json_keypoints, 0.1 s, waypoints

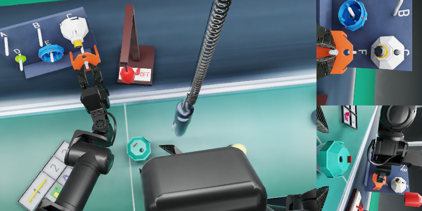R 255 72 56, 71 68 -17, 69 -72 1, 95. L 561 234 103, 95 19 -23, 19 -98 0, 14. Camera 69 50 1217, 29 -3 -96, -11 -99 0
{"right": {"points": [169.6, -10.3, 75.8, 215.3, 112.9, 55.0, 294.7, 30.3, 56.0]}, "left": {"points": [446.1, 211.7, 131.3, 563.8, 217.4, 103.1, 557.3, 250.7, 103.2]}}

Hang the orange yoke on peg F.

{"right": {"points": [169.3, -10.0, 75.8, 215.1, 113.1, 55.0, 294.4, 30.5, 56.0]}, "left": {"points": [450.6, 215.2, 129.3, 567.1, 227.7, 101.3, 563.2, 247.3, 101.4]}}
